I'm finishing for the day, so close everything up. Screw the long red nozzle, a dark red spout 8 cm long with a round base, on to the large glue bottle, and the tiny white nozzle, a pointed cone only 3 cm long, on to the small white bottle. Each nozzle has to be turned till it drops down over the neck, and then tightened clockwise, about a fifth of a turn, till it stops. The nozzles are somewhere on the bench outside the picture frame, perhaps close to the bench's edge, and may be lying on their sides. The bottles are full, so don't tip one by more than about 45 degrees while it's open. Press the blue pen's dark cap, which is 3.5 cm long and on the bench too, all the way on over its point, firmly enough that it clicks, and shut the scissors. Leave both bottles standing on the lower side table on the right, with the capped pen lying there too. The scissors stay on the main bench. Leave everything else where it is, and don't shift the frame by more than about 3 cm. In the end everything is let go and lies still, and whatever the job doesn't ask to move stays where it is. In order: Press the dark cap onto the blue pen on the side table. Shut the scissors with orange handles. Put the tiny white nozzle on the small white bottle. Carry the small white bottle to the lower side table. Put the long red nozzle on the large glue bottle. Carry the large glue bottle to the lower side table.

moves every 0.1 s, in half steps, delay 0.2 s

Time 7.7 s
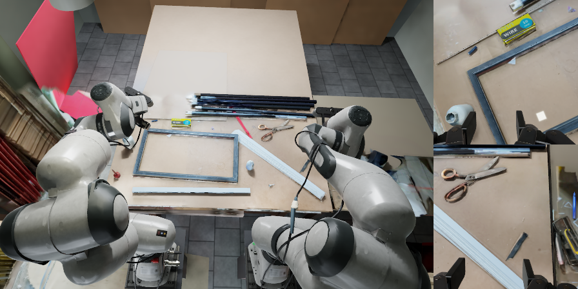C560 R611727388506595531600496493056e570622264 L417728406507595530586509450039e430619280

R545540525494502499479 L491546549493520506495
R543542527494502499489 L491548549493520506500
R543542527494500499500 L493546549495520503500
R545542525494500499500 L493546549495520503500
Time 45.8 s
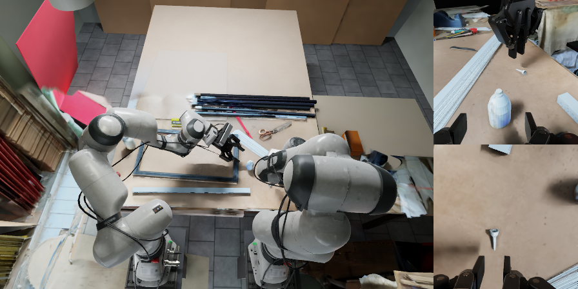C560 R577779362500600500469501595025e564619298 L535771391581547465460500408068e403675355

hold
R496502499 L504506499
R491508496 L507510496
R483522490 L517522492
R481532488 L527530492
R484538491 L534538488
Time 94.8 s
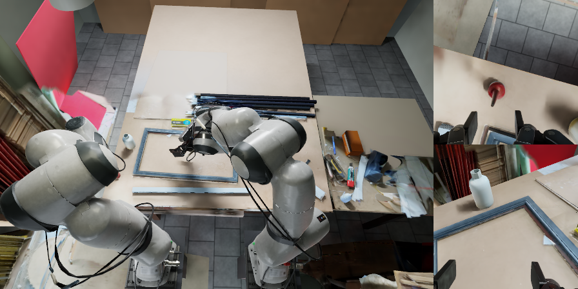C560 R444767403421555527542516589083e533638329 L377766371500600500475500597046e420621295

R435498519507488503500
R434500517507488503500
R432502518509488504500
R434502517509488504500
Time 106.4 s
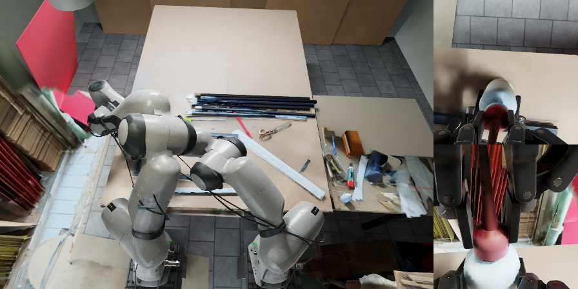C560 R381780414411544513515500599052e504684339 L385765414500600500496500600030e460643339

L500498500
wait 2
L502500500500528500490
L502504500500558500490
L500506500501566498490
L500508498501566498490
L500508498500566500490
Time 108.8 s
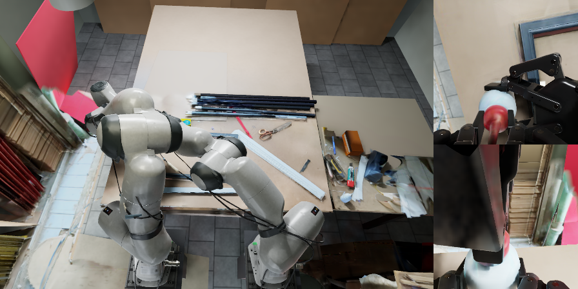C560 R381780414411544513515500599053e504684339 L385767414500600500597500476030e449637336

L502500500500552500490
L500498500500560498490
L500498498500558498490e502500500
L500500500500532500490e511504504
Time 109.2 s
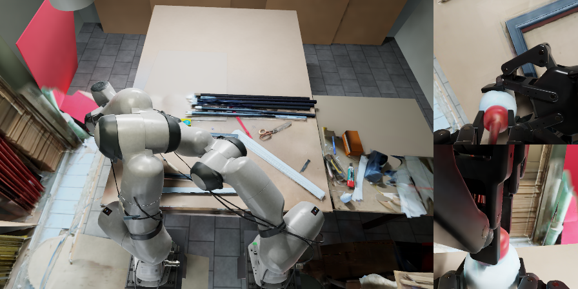C560 R382780414411545513515500599053e504684339 L385767414500600499586500449030e449637336

L502500501502508500490
hold
hold
hold
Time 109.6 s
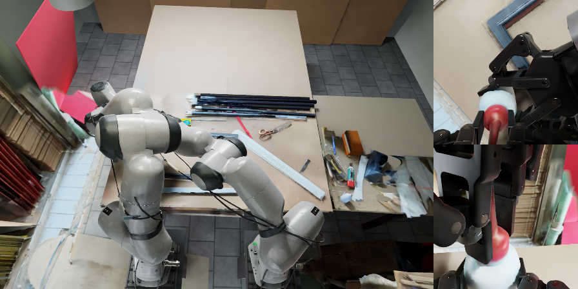C560 R381780414411544513515500599053e504684339 L385767414500600500578500438030e449637336

L500496502
L500494502
L500490502
L502488500e515502501
L502488500e516504500
R504506499 L500500500
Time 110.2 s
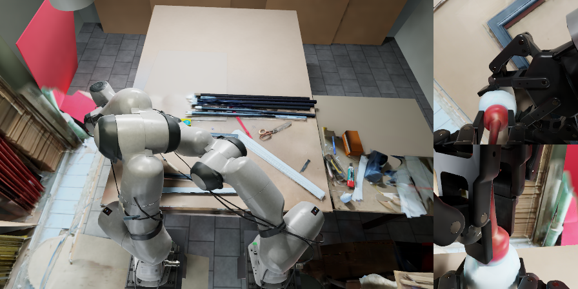C560 R381779414411544513515500599053e504684339 L385766414500600500578500437030e449637336

R504510499 L500500500
R502506501
R502504501 L499494502
R502504501 L499494502
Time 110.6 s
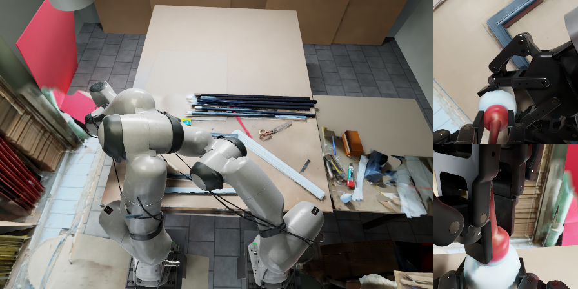C560 R381780414411544513515500599053e504684339 L385766414500600500578500437030e451637336

R502504501 L498494500
R502504501 L498494500
R504506499
R504508499
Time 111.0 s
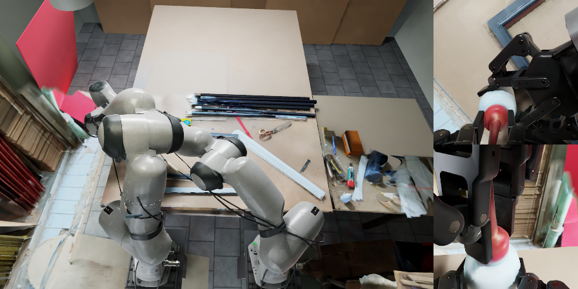C560 R381779414411544513515500599053e504684339 L385766414500600500578500437030e450637336

R504508499
R504508499 L500498500500516502490
R504508499 L500498500500532502490
R506508499 L500500500500500500490
R506510499 L500500500500500500490
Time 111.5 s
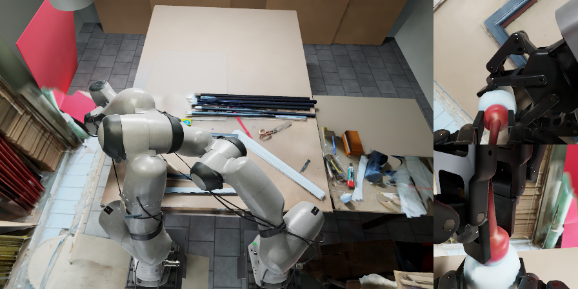C560 R381779414411544513515500599053e504684339 L384765414499600500570500428030e450637336

R506510501 L500500502500510500490
R506510501
R506510501
R506510501
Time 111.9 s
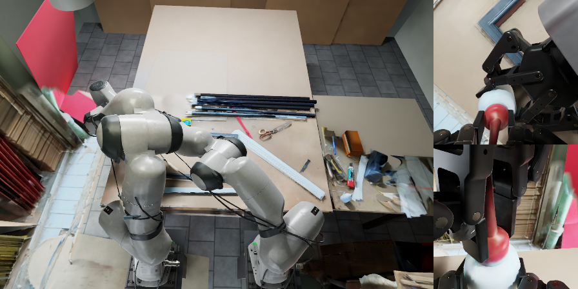C560 R381779414411544513515500599053e504684339 L384765414499600499569500428030e450637336

R506510501
R506510501
R506510501 L500498502500498500514
R506510501
R506510501 L500466502500500502516
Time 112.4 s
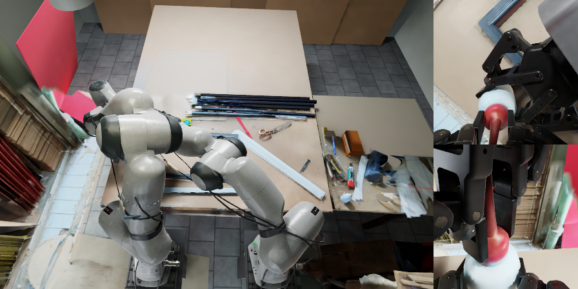C560 R381779414411544513515500599053e504684339 L384765414500600499569500428030e450636335

L501440498500500502510e512482471
L504442493e512482471
R502496500 L503450485
R502492500 L498448482
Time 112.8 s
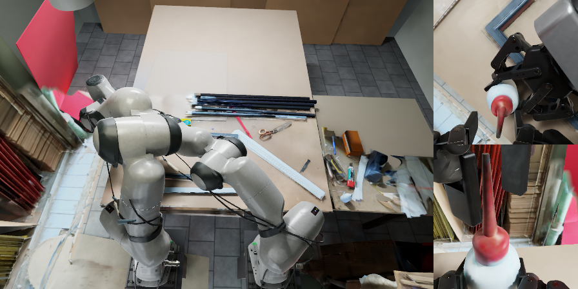C560 R381780414411544513515500599053e504684339 L385754415500600501570501428045e450633330

R502492500 L503456485
R512468497 L499458461
R522444497 L493456436
R542434494 L497452427
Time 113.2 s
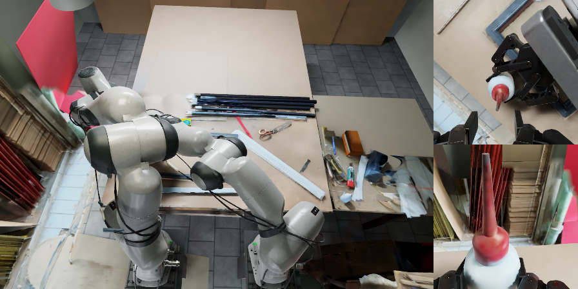C560 R382779414412545513515500599053e505680339 L383745411499600500570501428045e447627321

R553444490 L494464431e499474433
R554464485 L495476444e549496472
R555462487 L504476462
R557460487 L503482469
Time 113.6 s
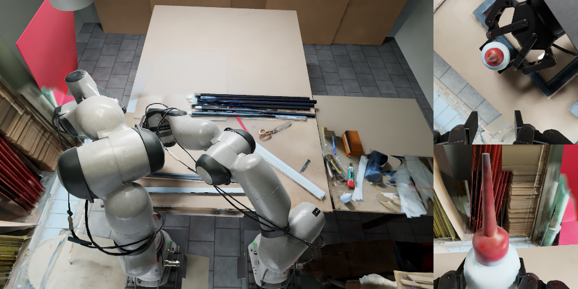C560 R392769412412545513515500599053e511668339 L381737397500600500570500428045e446622309

R560462484 L495488470
R564470485 L496492482
R564476485 L503496495
R562480484 L504500501
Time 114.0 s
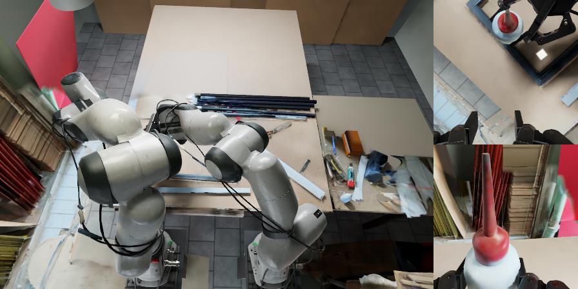C560 R405763410412545513515500599053e518656337 L381734392500600500570500428045e454623307

R562484486
R564490485
R565492487
R565490487
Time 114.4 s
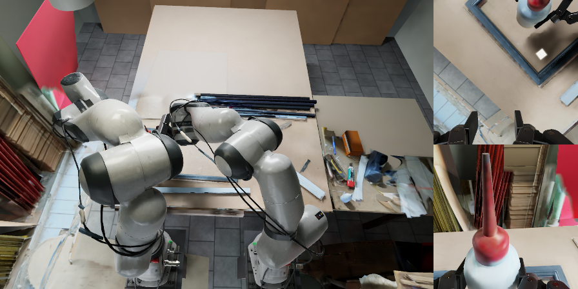C560 R419761407412545513515500599053e525648335 L382734392500600500570500428045e454623307

R567488487
R564492485
R565490487
R565492487500502502490
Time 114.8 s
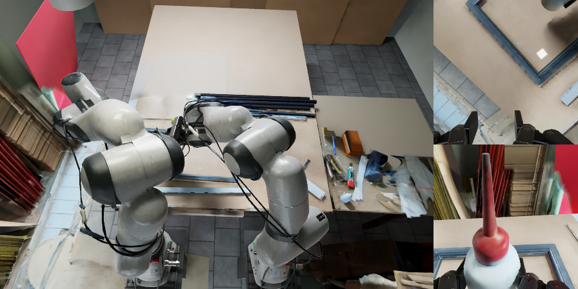C560 R433761404412545513515500599053e531642333 L382734392499600500570501428045e455623307

R564492485
R564490485
R565492487
R565492487e518478479
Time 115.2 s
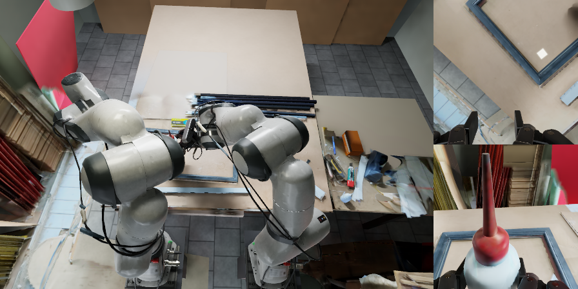C560 R447761401412545514516500599053e537637330 L382734392499600500570501428045e455623307

R567492487e517480477
R564492485500502502490
R562492486
R565492487
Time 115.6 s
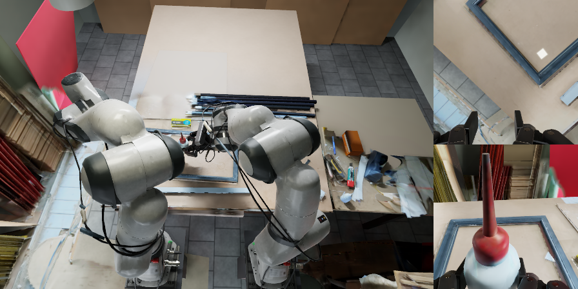C560 R461761398412545515517501599053e542633327 L382734392499600500570501428045e455623307

R567492489
R566492491500502502490
R566490491
R566492491
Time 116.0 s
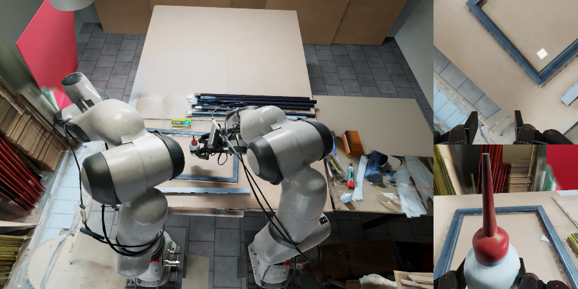C560 R475761396412545516518501598053e547630324 L382734392499600500570501428045e455623307

R567492495500502502490
R567492497
R567492495502502501490
R565492497
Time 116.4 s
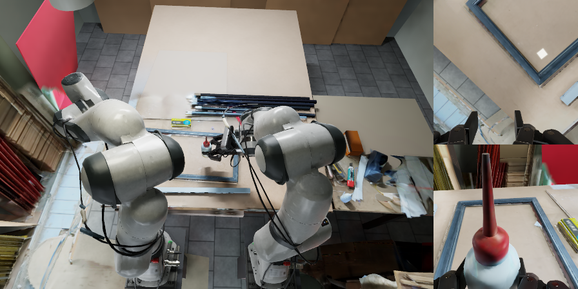C560 R490761394412545517520501598053e552628322 L382734392499600500570501428045e455623307

R567492499500504502490
R567494499
R566492499500504502490
R564492500
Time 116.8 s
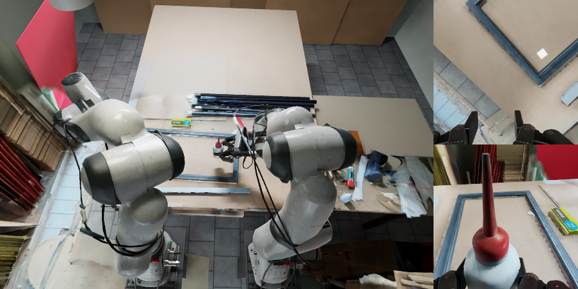C560 R504761394413545519522500598053e557627321 L382734392499600500570501428045e455623307

R564494500500504502490
R561494498
R537492500
R526492498
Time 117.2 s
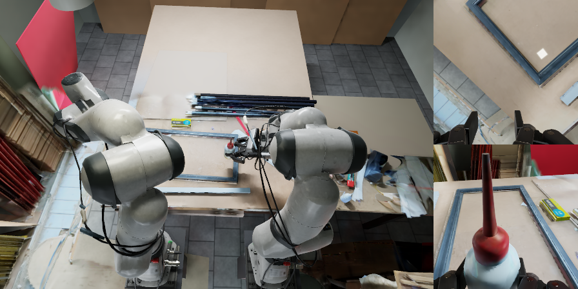C560 R518761394413544522525501597053e561627321 L382734392499600500570501428045e455623307

R524494498502502500490
R533494499
R528492498
R518494498
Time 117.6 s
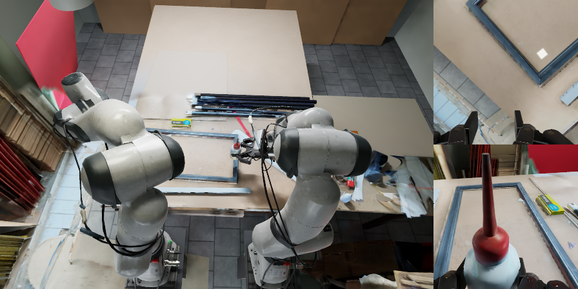C560 R524761393414545523526500597053e563627321 L382734392499600500570501428045e455623307

R515496501
R515496501500502502490
R515496501
R515494501
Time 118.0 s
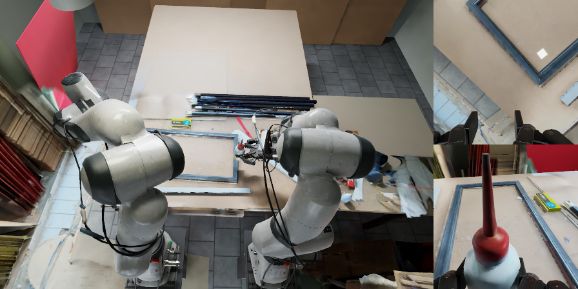C560 R528761392414545523526500597053e564627320 L382734392499600500570501428045e455623307

R513494501
R507494503
R500496502
R499496502
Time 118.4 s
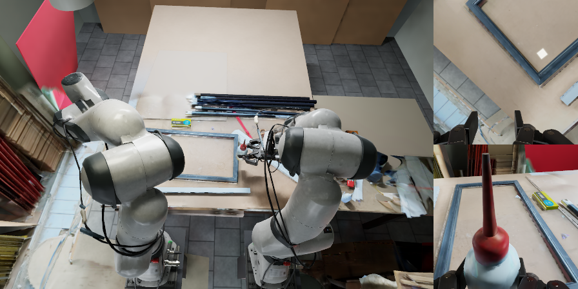C560 R530760392414544524527500596053e565627320 L382734392499600500570501428045e455623307

R499496502
R499496502
R499496502
R499496502
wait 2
R530500495500504500490
R559500488
R576498482500506500490
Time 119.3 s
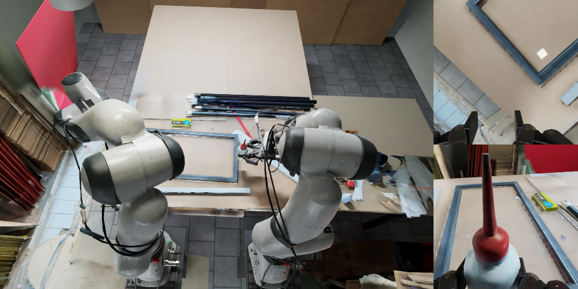C560 R531760392414544524527500596053e566626320 L382734392499600500570501428045e455623307

R569496480500504502490
R562500477500504500490
R562500477500504500490
R566500474500506500490
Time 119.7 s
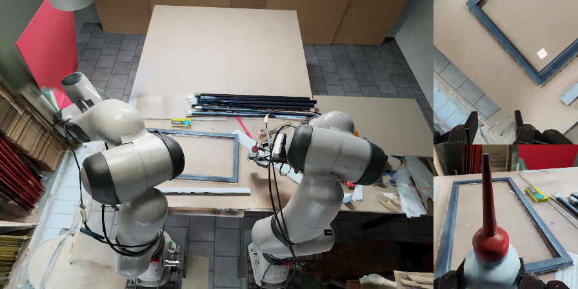C560 R546760388415544528531501595052e571626319 L382734392499600500570501428045e455623307

R563500471500506500490
R563500471500506500490
R564498473500508502490
R565498473500508502490
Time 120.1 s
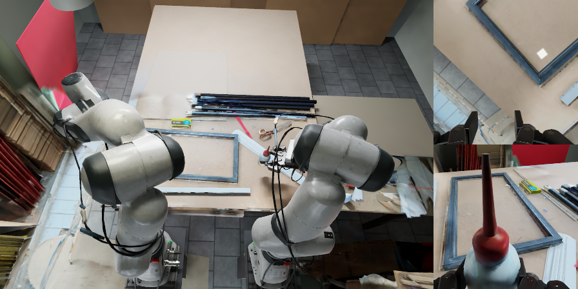C560 R560760383416545532536501593052e575626318 L382734392499600500570501428045e455623307

R564500473502506500490
R564500477502506500490
R565500481500508500490
R565502481500508500490
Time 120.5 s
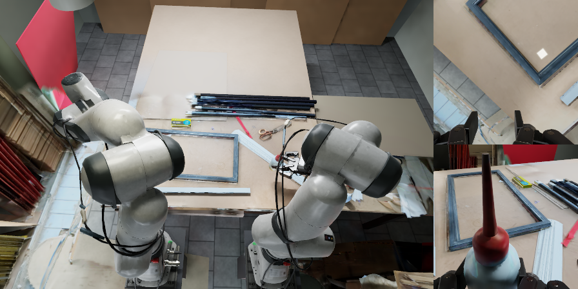C560 R574760378418544537542500591052e579627317 L382734392499600500570501428045e455623307

R567500480500508500490e532506495
R567500480500508502490e534506494
R567500480500510502490
R564500483500510500490
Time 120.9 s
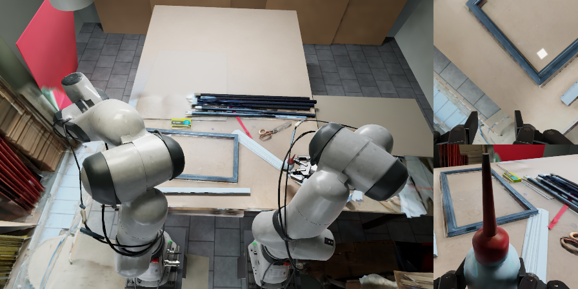C560 R588760374421544543548500588052e584628316 L382734392499600500570501428045e455623307

R563502487500508500490
R567498489500510500490
R571500486499510502490
R567500487500510500490
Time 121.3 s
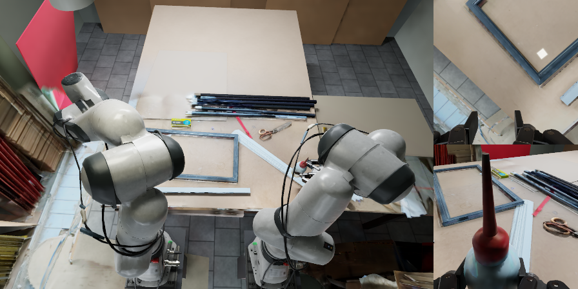C560 R602760371425544549555500584052e589630316 L382734392499600500570501428045e455623307

R565500487500510500490e532512495
R567502487500512500490e535510490
R568500484500512502490
R567500487500512500490
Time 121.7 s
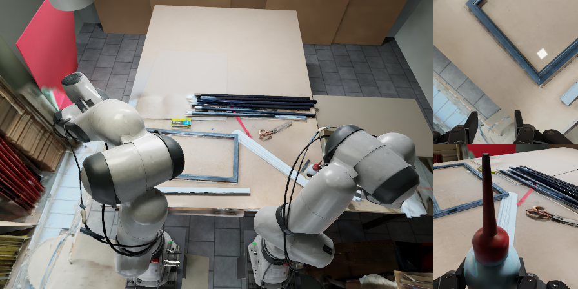C560 R616760368430544556562500578052e595632317 L382734392499600500570501428045e455623307

R565502489500512500490
R568500490500514500490
R567500489500514502490
R569500488500514502490e534514486
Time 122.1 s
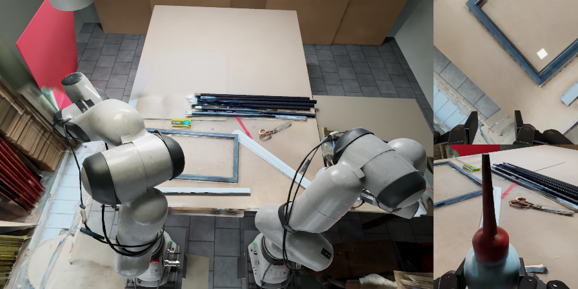C560 R630760365436545562569500572052e601635316 L382734392499600500570501428045e455623307

R569500488500516500490e532512480
R569500488500516500490
R565502489500516500490
R566504493500516502490
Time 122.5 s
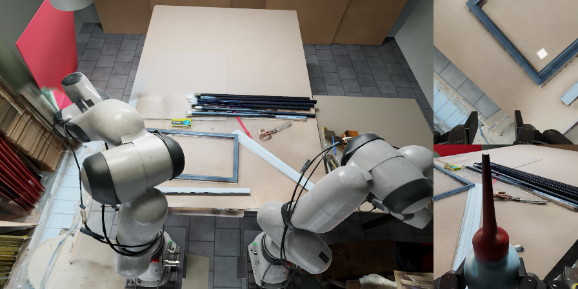C560 R645759362443545569577500563052e607638314 L382734392499600500570501428045e455623307

R570500490500516500490
R571498486500518500490
R569500488500518500490e524512480
R565502489502518500490e526512480
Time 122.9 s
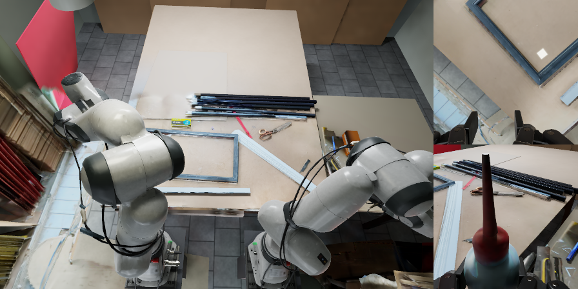C560 R659760360452545576585500553052e611641312 L382734392499600500570501428045e455623307

R569502488502518501490
R571502490500520502490
R568504492500518500490
R567512489500520498490
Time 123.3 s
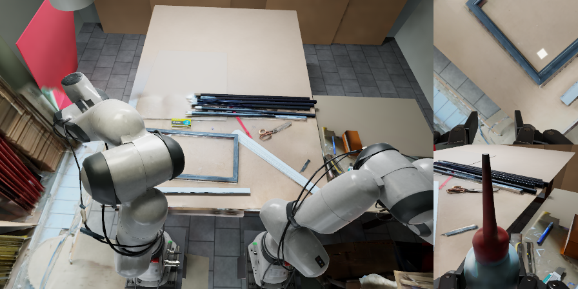C560 R673760357463544582591501541052e616643309 L382734392499600500570501428045e455623307

R567520487500522500490
R563524489500520500490
R564528491500518500490
R566528491500520500490e526526488
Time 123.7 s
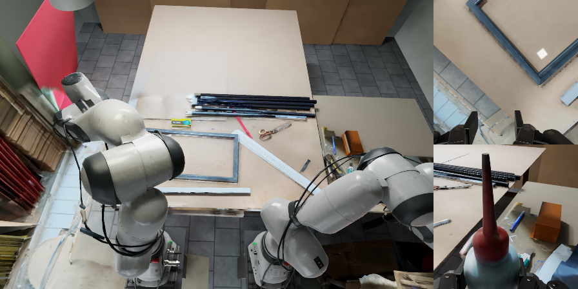C560 R687763354476544586596500527052e620647308 L382734392499600500570501428045e455623307

R565530489500522500490e527526485
R553542490502518500490
R544552494500514500490
R534552498500510500490
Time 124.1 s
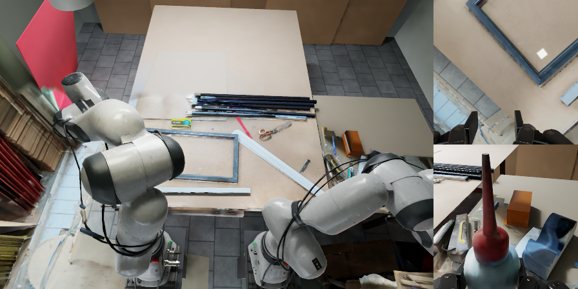C560 R699769352488544589599500513052e625653307 L382734392499600500570501428045e455623307

R522544499
R510532500
R504534499
R504530501
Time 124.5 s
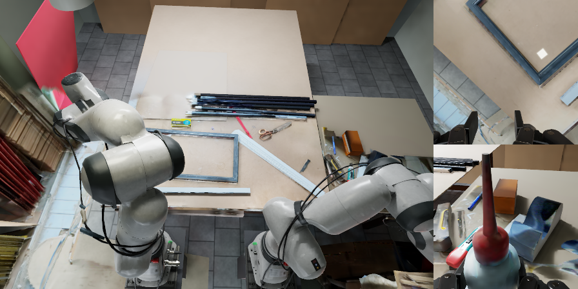C560 R704779352492545589600500509052e630660308 L382734392499600500570501428045e455623307

R506522501
R506516501
R504516499
R502510500
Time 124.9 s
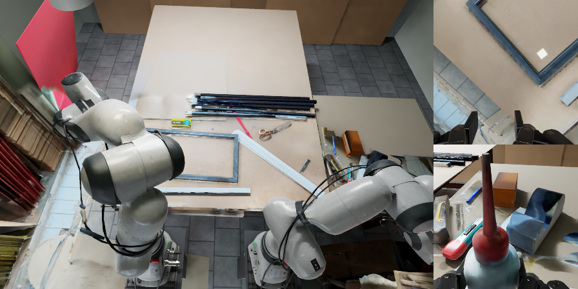C560 R704784352492544589600500509052e632663308 L382734392499600500570501428045e455623307

R502510500
R502512500
R504518499
R504512499
